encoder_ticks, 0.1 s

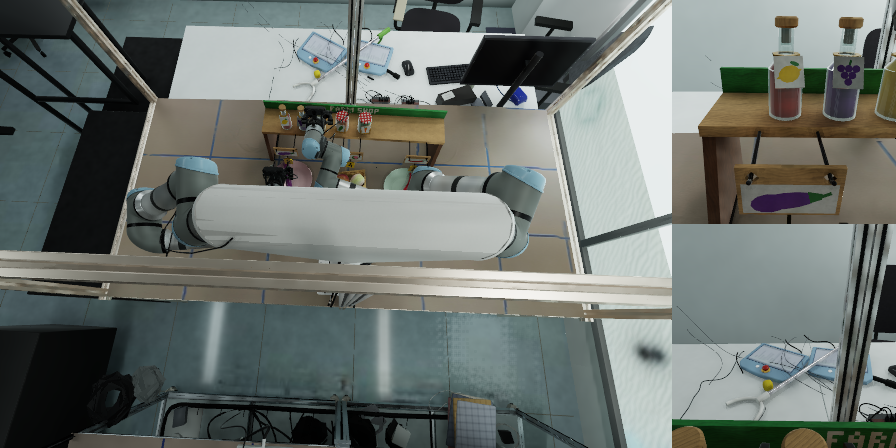R joints 26 -18 71 -80 46 67, 655 143 371, 90 -3 -43, -3 -100 0, 52. L joints -13 -85 -123 -123 -34 -73, 447 321 247, 92 -3 -39, -3 -100 1, 62. Camera -233 23 1540, 29 2 -96, 4 -100 -1
2344,1844,2852,1134,2568,2808,52,1903,1078,652,643,1664,1215,62

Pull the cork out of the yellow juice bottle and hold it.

2349,1849,2842,1144,2573,2805,52,1903,1078,652,643,1664,1215,62
